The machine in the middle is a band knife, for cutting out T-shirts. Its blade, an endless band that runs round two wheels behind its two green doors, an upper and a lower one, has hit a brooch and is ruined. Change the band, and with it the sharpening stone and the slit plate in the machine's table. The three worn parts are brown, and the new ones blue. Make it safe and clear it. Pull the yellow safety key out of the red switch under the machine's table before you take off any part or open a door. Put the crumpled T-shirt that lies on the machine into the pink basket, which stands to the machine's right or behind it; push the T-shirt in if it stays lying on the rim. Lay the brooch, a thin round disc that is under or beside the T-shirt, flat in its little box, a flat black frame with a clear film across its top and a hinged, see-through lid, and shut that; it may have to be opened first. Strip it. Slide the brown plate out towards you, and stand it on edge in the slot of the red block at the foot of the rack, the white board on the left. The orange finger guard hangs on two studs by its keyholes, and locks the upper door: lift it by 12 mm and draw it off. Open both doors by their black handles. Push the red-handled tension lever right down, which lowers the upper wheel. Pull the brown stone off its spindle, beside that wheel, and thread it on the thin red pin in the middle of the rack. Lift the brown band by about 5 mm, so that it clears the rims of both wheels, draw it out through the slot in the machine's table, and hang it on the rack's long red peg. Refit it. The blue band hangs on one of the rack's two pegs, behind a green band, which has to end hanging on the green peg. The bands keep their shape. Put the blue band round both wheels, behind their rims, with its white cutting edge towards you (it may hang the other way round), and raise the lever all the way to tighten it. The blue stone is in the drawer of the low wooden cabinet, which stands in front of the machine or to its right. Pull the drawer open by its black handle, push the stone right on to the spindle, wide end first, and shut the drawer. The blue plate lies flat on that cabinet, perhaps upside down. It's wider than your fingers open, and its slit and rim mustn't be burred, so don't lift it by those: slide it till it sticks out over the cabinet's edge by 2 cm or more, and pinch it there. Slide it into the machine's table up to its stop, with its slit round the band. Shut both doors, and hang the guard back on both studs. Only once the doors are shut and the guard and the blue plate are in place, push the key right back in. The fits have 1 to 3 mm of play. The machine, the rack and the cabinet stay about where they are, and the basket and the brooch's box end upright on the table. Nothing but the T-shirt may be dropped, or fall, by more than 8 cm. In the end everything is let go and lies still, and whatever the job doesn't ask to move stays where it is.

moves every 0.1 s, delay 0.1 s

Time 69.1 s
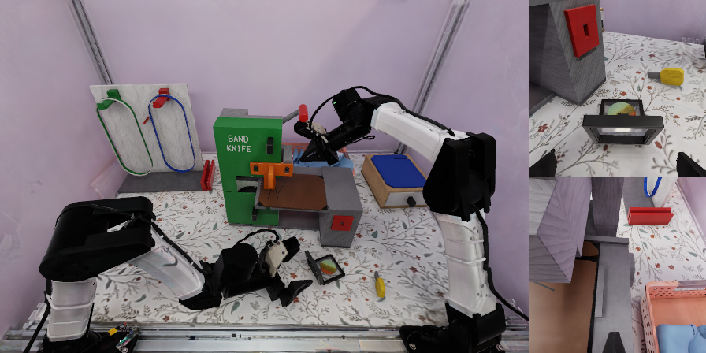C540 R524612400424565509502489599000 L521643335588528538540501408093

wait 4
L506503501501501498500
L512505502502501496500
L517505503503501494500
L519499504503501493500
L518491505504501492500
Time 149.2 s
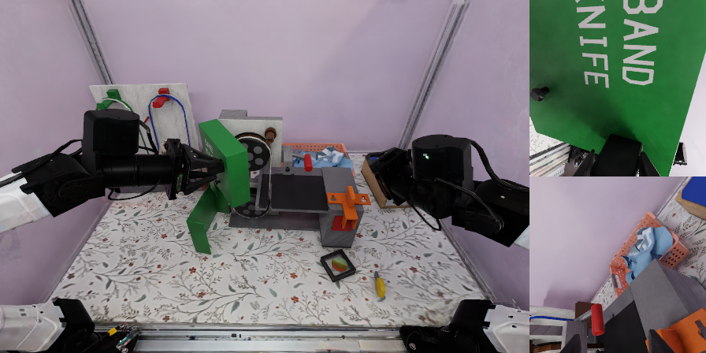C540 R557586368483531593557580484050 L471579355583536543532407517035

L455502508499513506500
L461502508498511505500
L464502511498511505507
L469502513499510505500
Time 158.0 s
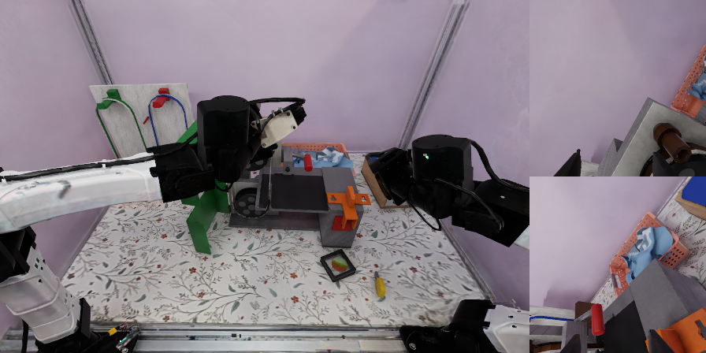C540 R557586368483531593557580484049 L497563376528503596543589484056

L508530476507486518500
L506532476507486520500
L502528482506486517500
L500530487505486519500
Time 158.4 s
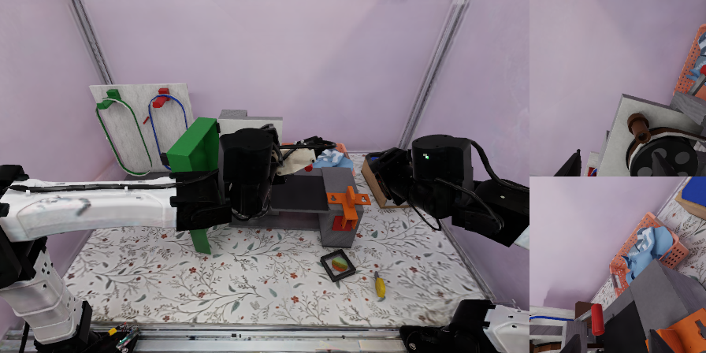C540 R557586368483531593557580484049 L502569367523501597529595492056

L498530491505486521500
L493525506505487519500
L491521516504488517500
L490515524503490513500
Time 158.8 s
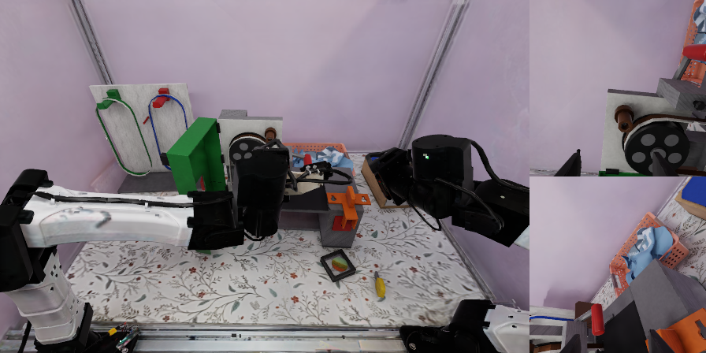C540 R557586368483531593557580484049 L504576363517500599511599498056

L489510525502491509500
L489509522501491506500
L492509519501492504500
L495508516500493502500
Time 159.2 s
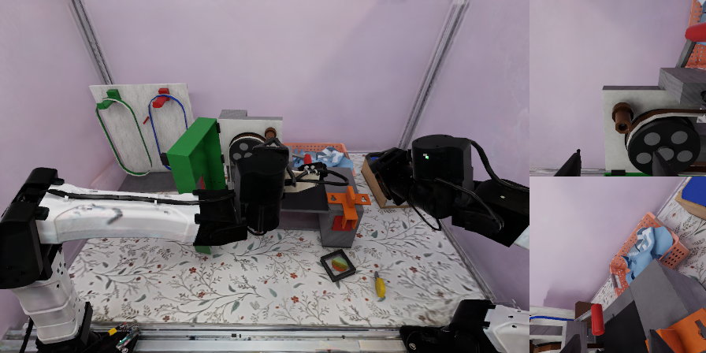C540 R557586368483531593557580484049 L502578368512499599500600501056

L496507517500493501500
L495505519500493500500
L495502519501492499500
L495502518501492499500
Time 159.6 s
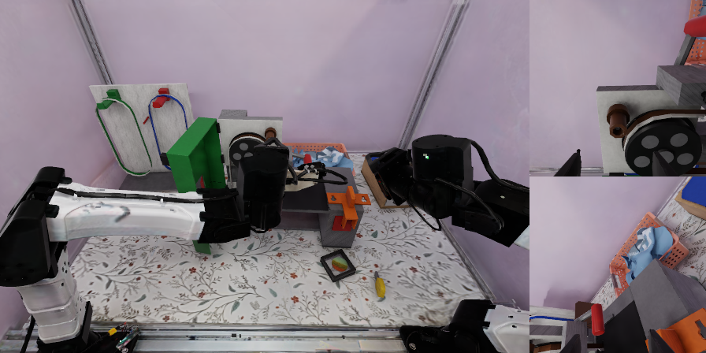C540 R557586368483531593557580484049 L502579371510499600498600501056

L496502515501493499500
L496502511500494499500
L495501509500494498500
L495500508500495498500
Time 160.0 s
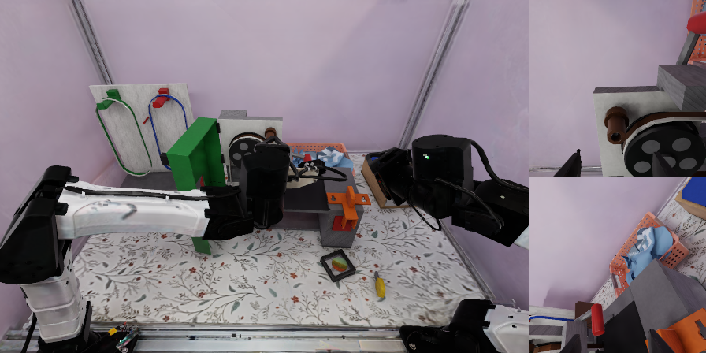C540 R557586368483531593557580484049 L502580373508499600497600501056

L495502508500495499500
L495503508500495499500
L495504508500495499500
L496503505500496499500
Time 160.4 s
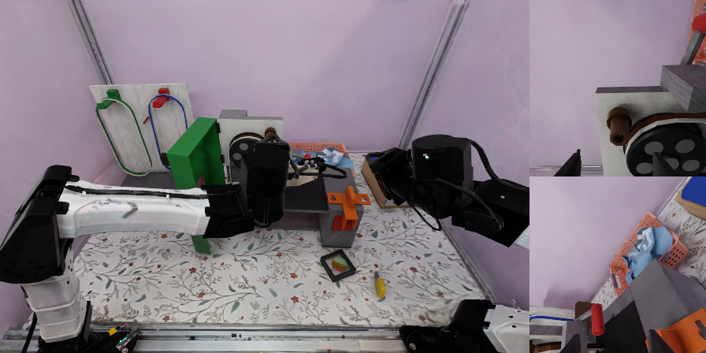C540 R557586368483531593557580484049 L502579374507499600498600501056

L497501502500497499500
L498498500
L499497499
hold
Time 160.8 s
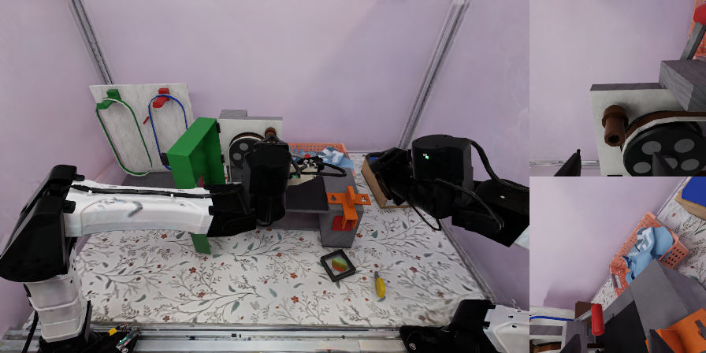C540 R557586368483531593557580484049 L501580375504499600497600501056

hold
hold
L501500508501499499493
L500500516501497499493
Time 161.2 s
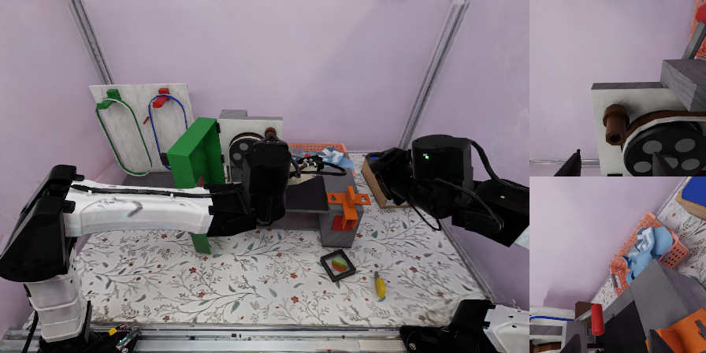C540 R557586368483531593557580484049 L500580375503499600498600501056

L500500520501496499495
L499501521500496499500
L498501518500496500500
L499500516500497500500
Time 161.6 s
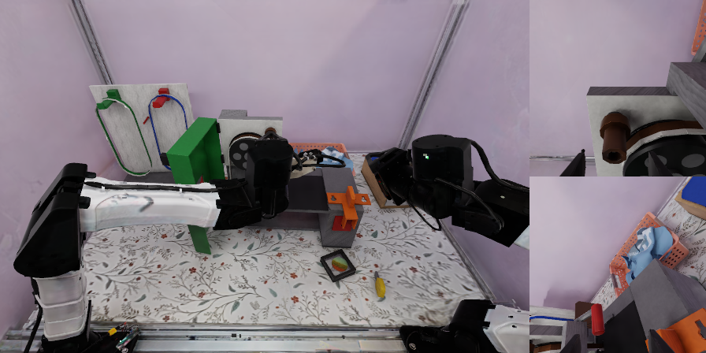C540 R557586368483531593557580484049 L500580380499498600500600502049

L499501511
L500503507
L500503503
L501503501
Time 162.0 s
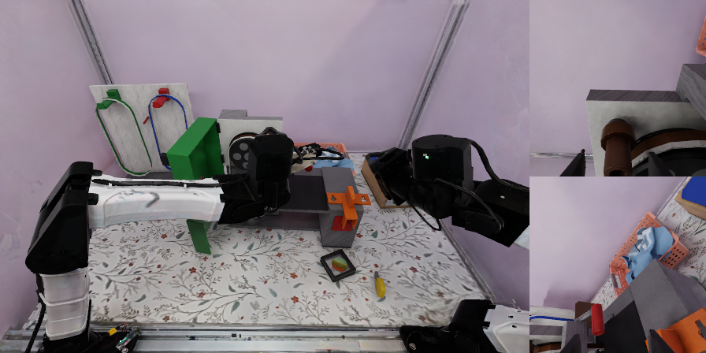C540 R557586368483531593557580484049 L500579383497498600502600502049

L501503501500500502460
L501503501500500502460
L501503501500500502466
L501502501500500502483
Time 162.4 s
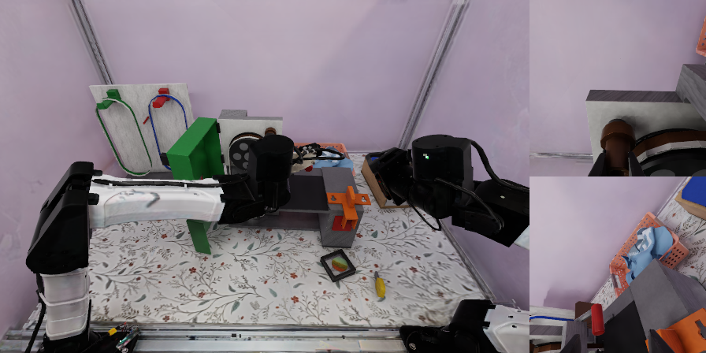C540 R557586368483531593557580484049 L500579383497498600502600502018

L501502501500500502483
L501502501500500502483
L501503494
L501503488
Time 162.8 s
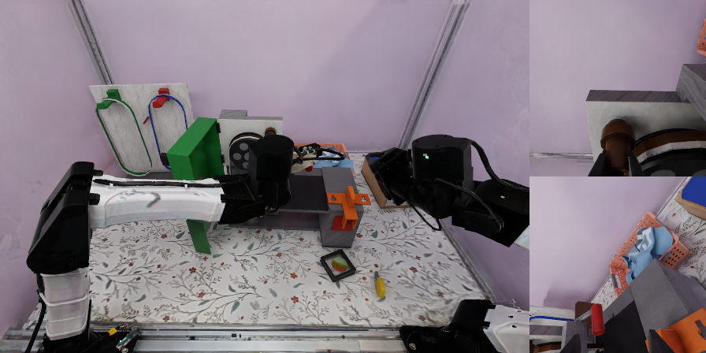C540 R557586368483531593557580484049 L500579383497497600501600503018

L500503484
L499503481499500500490
L499503477
L498503475
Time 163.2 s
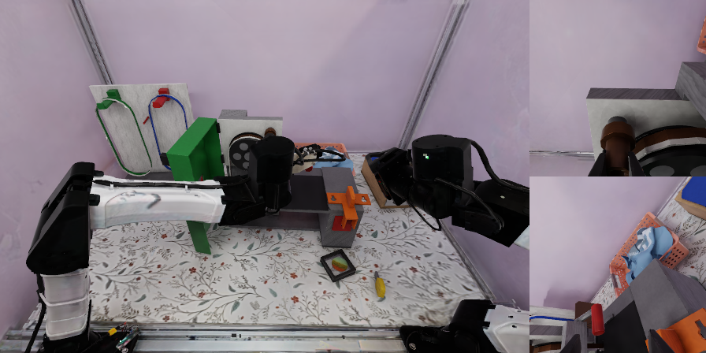C540 R557586368483531593557580484049 L500579382495497600501600503018

L497503468
L496504461
L490494460500500500490
L483483463501497499490
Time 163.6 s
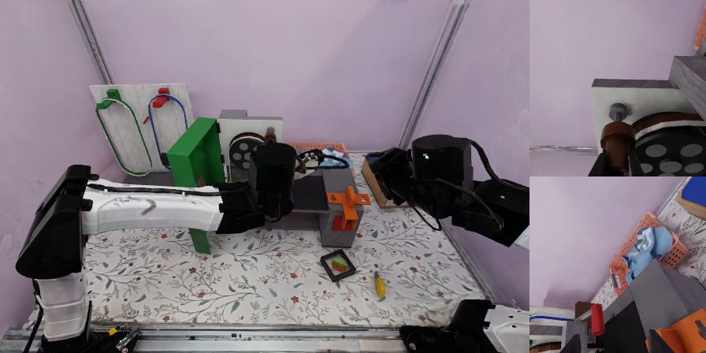C540 R557586368483531593557580484049 L500580376495497600501600503018

L467464486503495496490
L449444508504492494490
L454447511504494493490
L448447520504494493490
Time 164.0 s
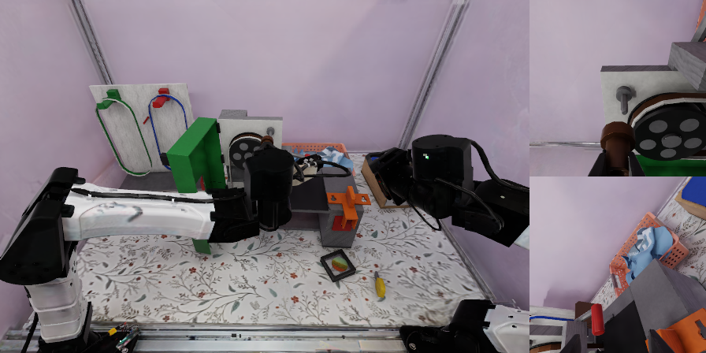C540 R557586368483531593557580484049 L495575372492496600499600504018

L450452523504496495490
L454457523504498497490
L454457523505499497490
L458459519505501498490
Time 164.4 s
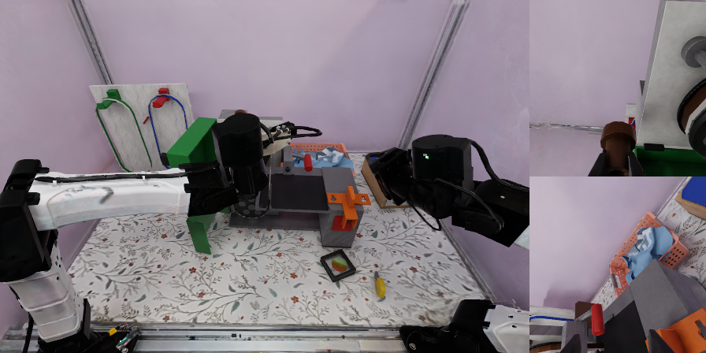C540 R557586368483531593557580484049 L481565381483494598503600507018

L472468509504503498490
L472471509504504499490
L470473511504504499490
L464472516505503500490
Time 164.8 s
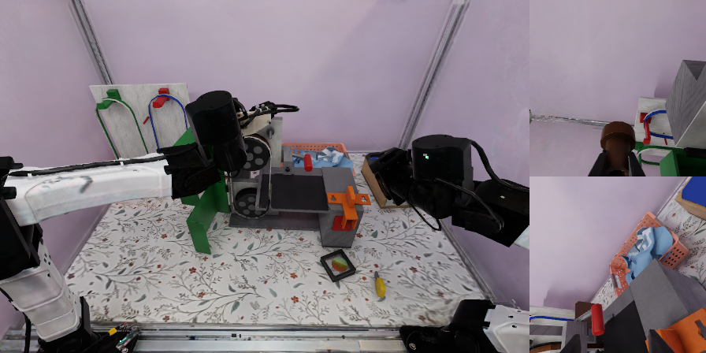C540 R557586368483531593557580484049 L472558387480491598504599510018

L468476511504503500490
L469479509504503500490
L470482509505504500490
L465483513505504501490
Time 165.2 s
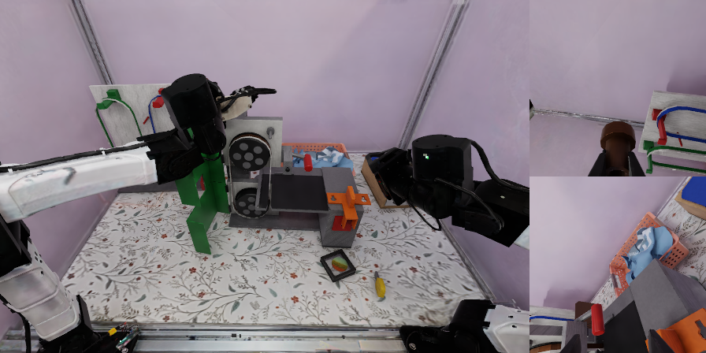C540 R557586368483531593557580484049 L461552394478488597504599513018

L470485510504503501490
L469484509505504500490
L470484508506505500490
L465486511507505500490
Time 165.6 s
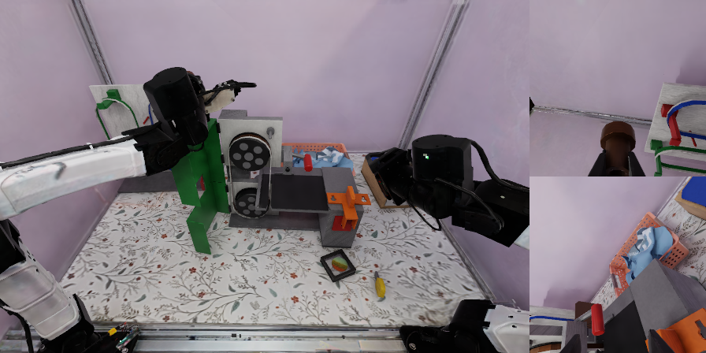C540 R557586368483531593557580484049 L451551401477486596502599515018

L470486508507504499490
L470487507507505499490
L472489506508506499490
L466491509508506499490
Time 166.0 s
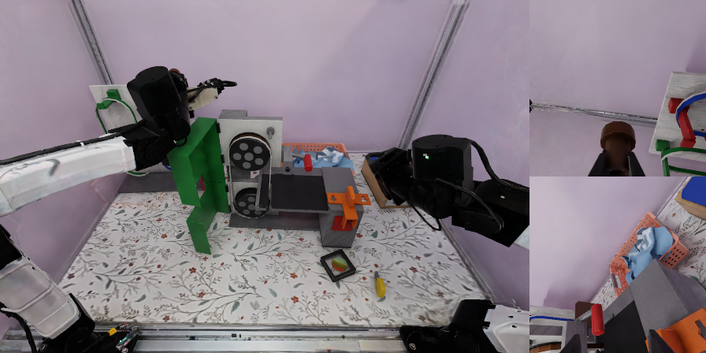C540 R557586368483531593557580484049 L441551407475484596500599516018

L471489505508505498490
L473491504508505498490
L476494503509507498490
L471499506509507499490
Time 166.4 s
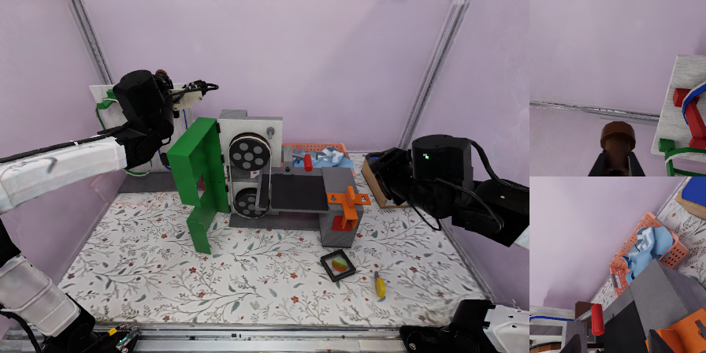C540 R557586368483531593557580484049 L430554413476482595497598518018

L475495502509506498490
L476496501509506497490
L481499500509507497490
L477508503508508498490
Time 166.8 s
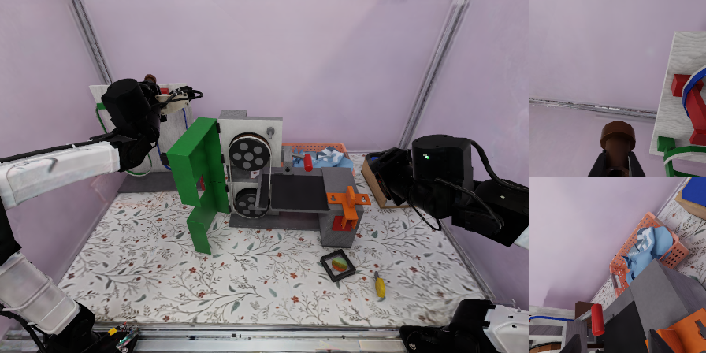C540 R557586368483531593557580484049 L421559418477480595496598520018

L480505501507506498490
L481508501506506497490
L486513501506507497490
L483523503505508497490
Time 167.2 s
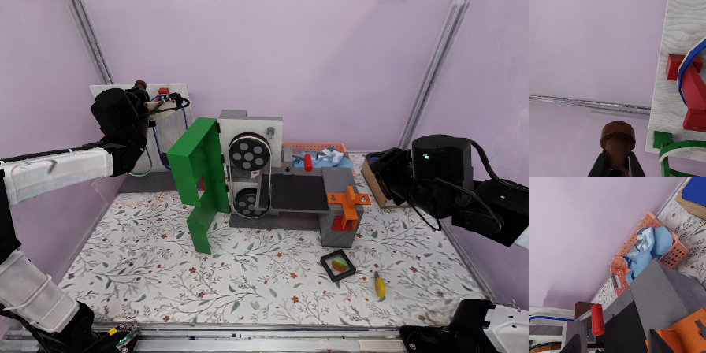C540 R557586368483531593557580484049 L412563420478478595495598522018

L486520503504507498490
L486523502503507497490
L489522499503507497490
L486527498503508497490
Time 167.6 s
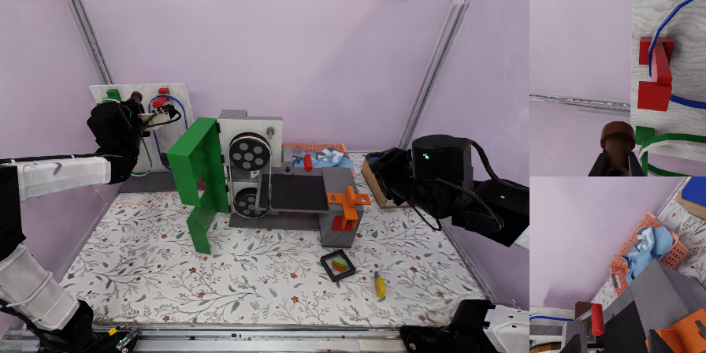C540 R557586368483531593557580484049 L405573422480479596495598520018

L489522498503506497490
L491526497501506497490
L494526495501507496490
L492531493500507496490
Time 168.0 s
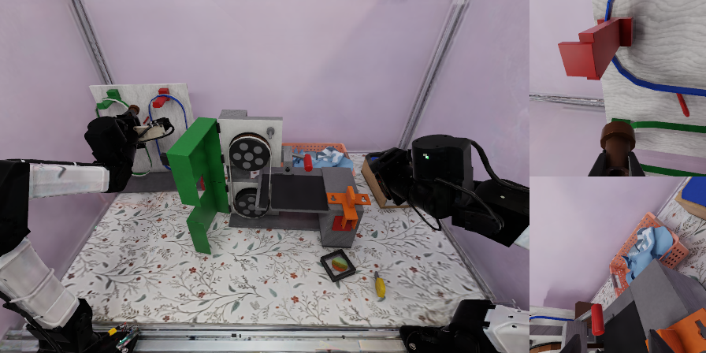C540 R557586368483531593557580484049 L399582423481482596495598517018

L492524494500506496490
L497525497495505496490
L504521499493505496490
L507520499491505497490
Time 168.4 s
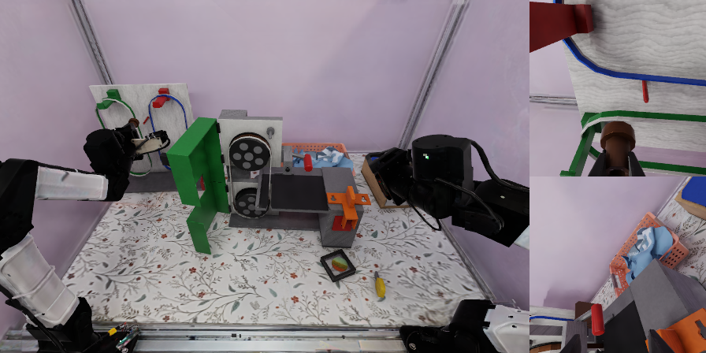C540 R557586368483531593557580484049 L396593423483488598497599512018

L506519506491504498490
L505514510492503498490
L504507514495502498490
L503499510498502498490
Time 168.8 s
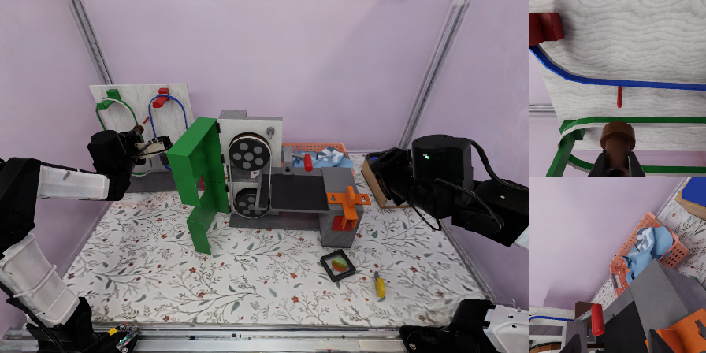C540 R557586368483531593557580484049 L397599425485497599497600502018

L503493508
L502492507502502498490
L502491509503502498490
L502491509503501498490
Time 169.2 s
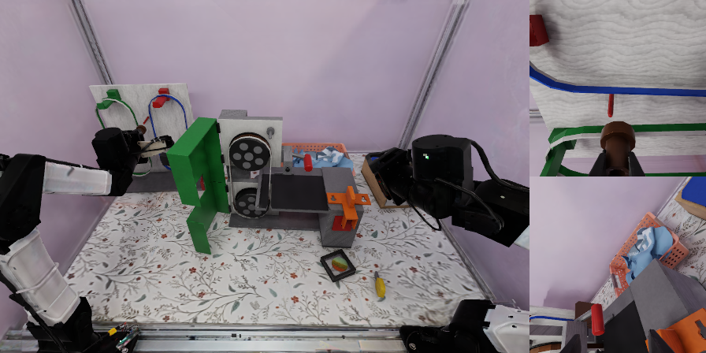C540 R557586368483531593557580484049 L397601427485500599497600500018

L502491508503501498490
L502489508503501498490
L502488505504501498490
L502489503503502498490
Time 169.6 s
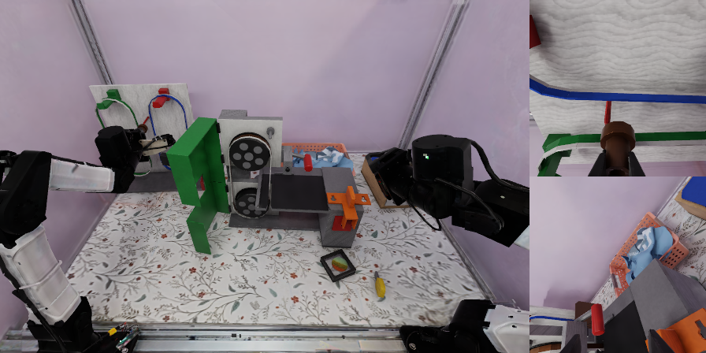C540 R557586368483531593557580484049 L397601431485500599497600500018

L502490500503501498490
L502489500503501498490
L502489500503501498490
L502489500503502498490
L502489500503501498490
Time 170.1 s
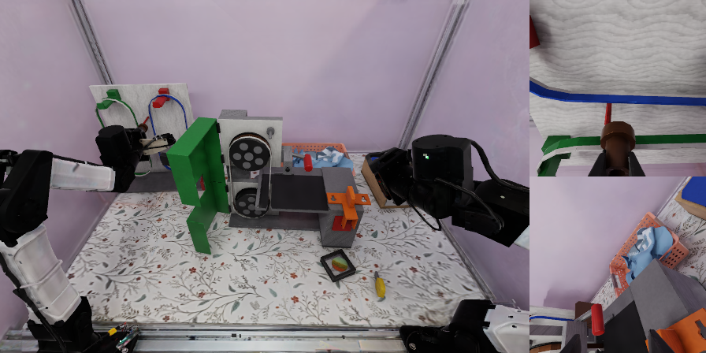C540 R557586368483531593557580484049 L397601431485500599497600500018

L502491499503501498490
L501493499502501498490
L501494499
L501494499
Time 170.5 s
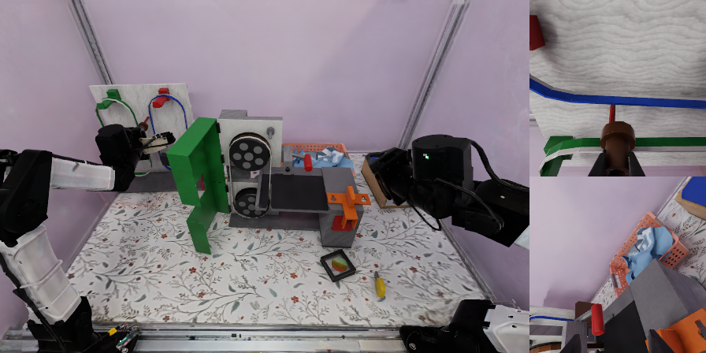C540 R557586368483531593557580484049 L397600431486499599498600501018

L500494499
L500494498
L500494498
L499494499
L500494499
L500494499
L499495499
L499496499
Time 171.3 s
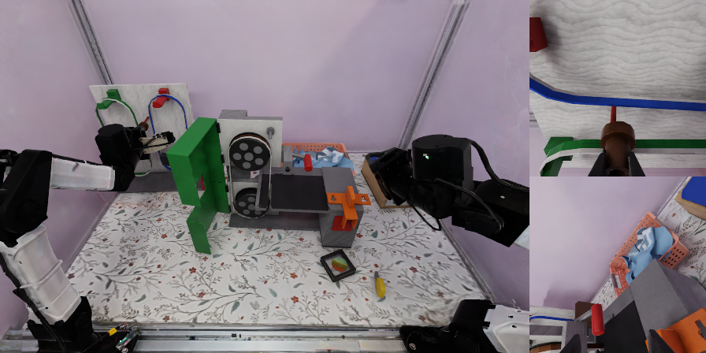C540 R557586368483531593557580484049 L397600431486499599499600501018

L500497499
hold
hold
hold
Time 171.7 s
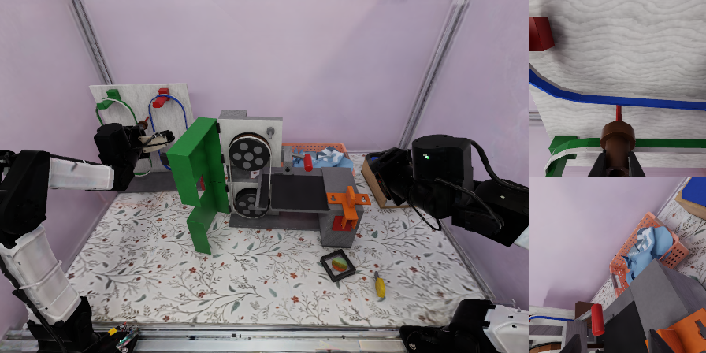C540 R557586368483531593557580484049 L397599431486498599499600502018

hold
L500502500
L500503500499500500490
L500503501
L500503501498500501490
L500503501
L500503502
L500504502497500501490
L500505502497500501490
L500505502497500501490
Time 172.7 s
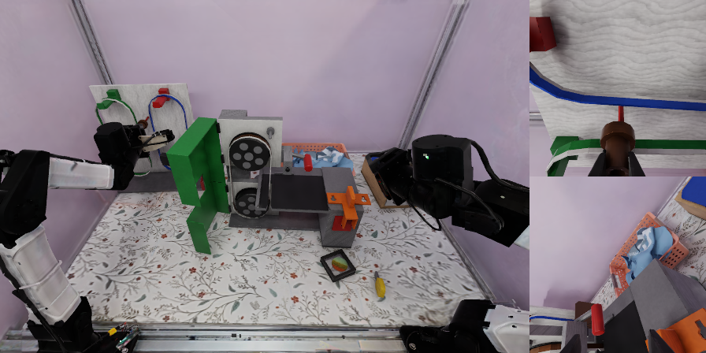C540 R557586368483531593557580484049 L397598432486498599499600502018

L500504502497500500490
L500503502
L500502502
hold
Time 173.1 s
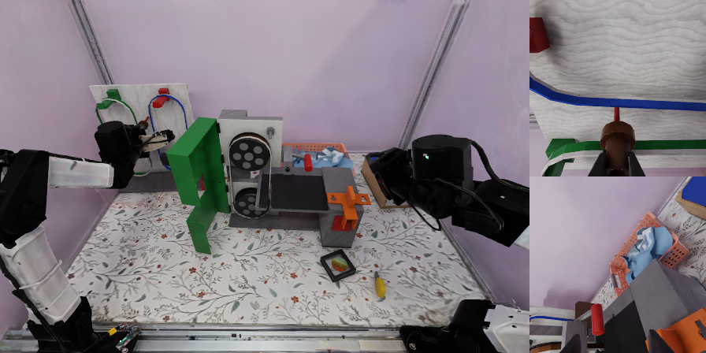C540 R557586368483531593557580484049 L397599432486500599499600499018

L500501501498500500490
L500501502
L500500502
hold
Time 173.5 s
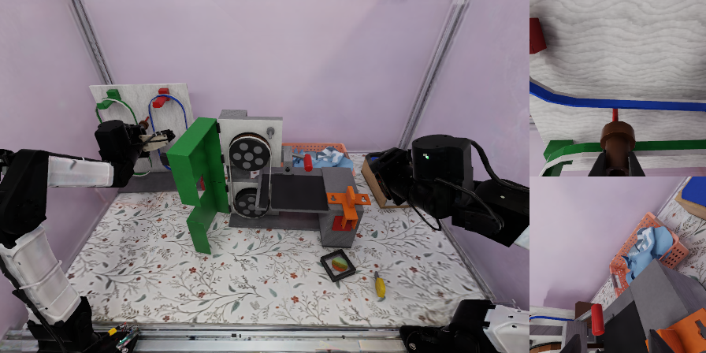C540 R557586368483531593557580484049 L397599432486502599499600498018

L499501501
L499501501499500500490
L500500502
L500500502
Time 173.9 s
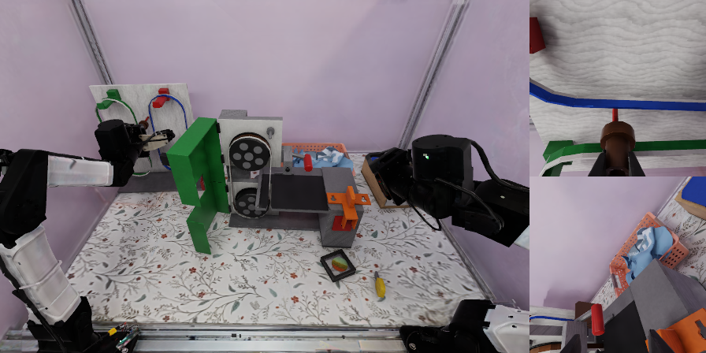C540 R557586368483531593557580484049 L397599432486502599499600498018

L500500502499500500490
L500502502
L500502502
L501502501
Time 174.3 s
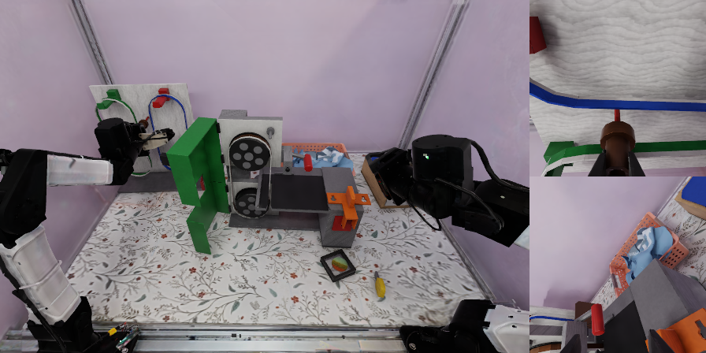C540 R557586368483531593557580484049 L397598433486503599499600497018

L500502501
L500503501
L500502501
L500502501
L500502501
L500502501
L500502501
L500502501
L500502501
L500502501
L500503501
L500503500
L500503500
L500503500
L501503504500501500490
L501503507502501499490
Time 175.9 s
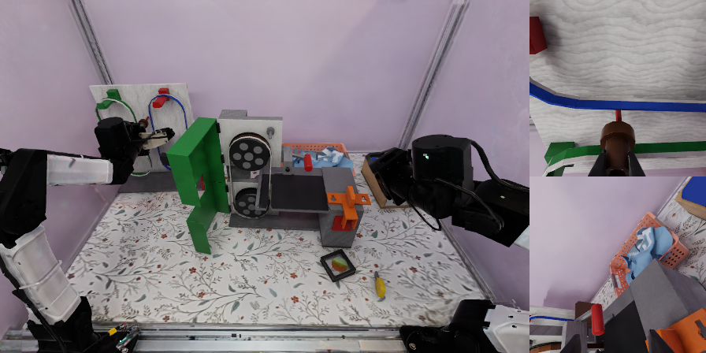C540 R557586368483531593557580484049 L397598433486503599499600497018

L501502510504501498490
L501500511506501498490
L501499512505501498490
L501499513503501498490
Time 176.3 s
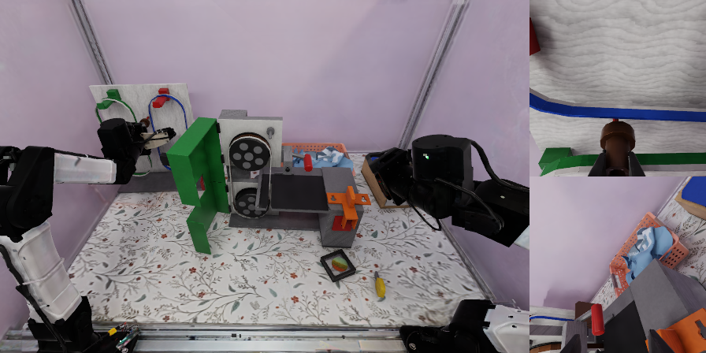C540 R557586368483531593557580484049 L397599436487501599499600499018

L501498512
L501499508
L501499506
L501499507
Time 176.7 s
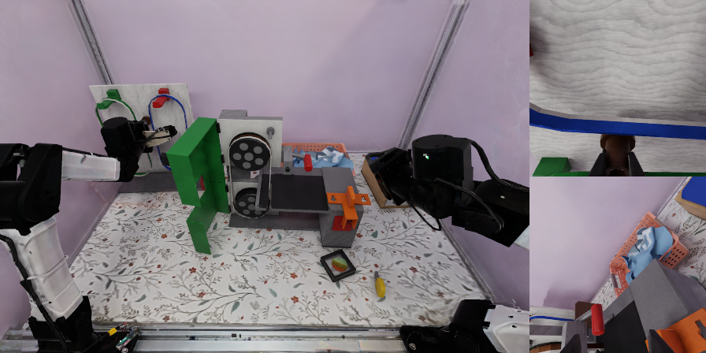C540 R557586368483531593557580484049 L397599440487498599500600501018

L501499509
L500500509
L501501506
L501501503
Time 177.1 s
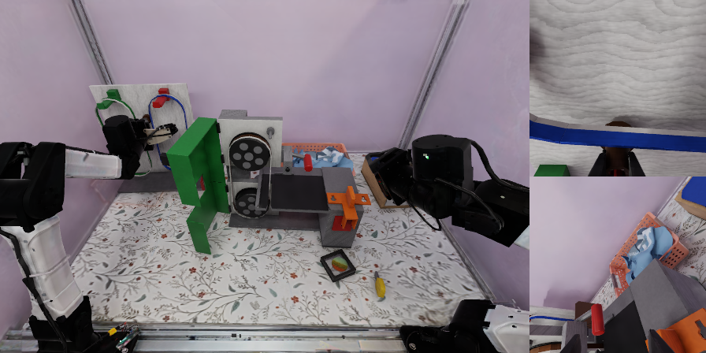C540 R557586368483531593557580484049 L397599442487498599500600502018

hold
hold
hold
L501500500500500499540
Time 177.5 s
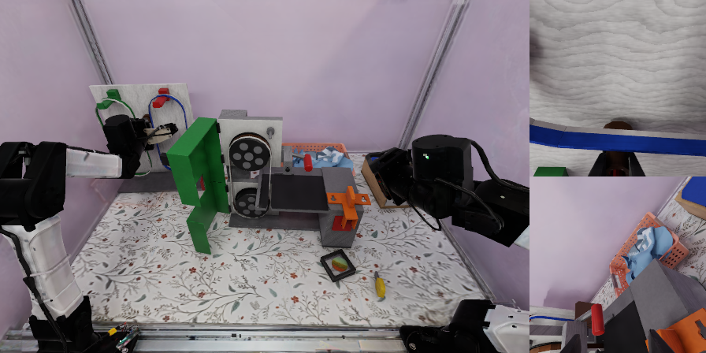C540 R557586368483531593557580484049 L397599443487498599500600502018

L501500500500500499540
L501500500500500499540
L500500500500500500512
L500501500500500500508
